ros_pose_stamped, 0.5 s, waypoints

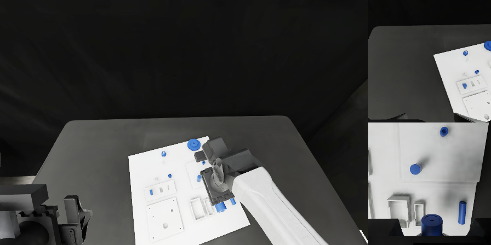R 383 -133 83, 11 3 -99, 26 -97 0, 29. L 341 243 228, 76 -2 -65, -3 -100 0, 74. Camera 269 -7 642, 63 -4 -77, -6 -100 1
right_pose: {position: {x: 0.3829, y: -0.1328, z: 0.0825}, orientation: {x: -0.990, y: -0.130, z: -0.057, w: 0.007}}
right_gripper: {position: 0.0290}
left_pose: {position: {x: 0.3408, y: 0.2431, z: 0.2277}, orientation: {x: 0.909, y: -0.016, z: 0.417, w: 0.005}}
left_gripper: {position: 0.0740}

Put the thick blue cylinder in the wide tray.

right_pose: {position: {x: 0.3807, y: -0.0800, z: 0.0828}, orientation: {x: -0.992, y: -0.116, z: -0.054, w: 0.013}}
right_gripper: {position: 0.0000}
left_pose: {position: {x: 0.3409, y: 0.2433, z: 0.2276}, orientation: {x: 0.909, y: -0.015, z: 0.417, w: 0.004}}
left_gripper: {position: 0.0737}
